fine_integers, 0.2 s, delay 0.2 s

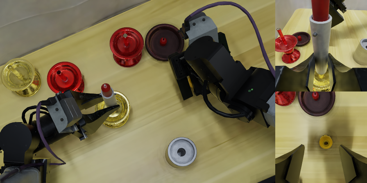R 304 -189 90, 64 4 -77, 6 -100 0, 69. L 303 5 128, 9 -99 6, -100 -9 2, 24. Camera 117 23 958, 22 -9 -97, -38 -92 0
30414,-18869,8996,-29326,-817,-10587,6881,30294,519,12768,12371,-11124,12925,2388

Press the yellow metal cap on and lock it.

30052,-19776,6819,-29595,-648,-10547,6934,30306,508,12767,12367,-11132,12941,1312
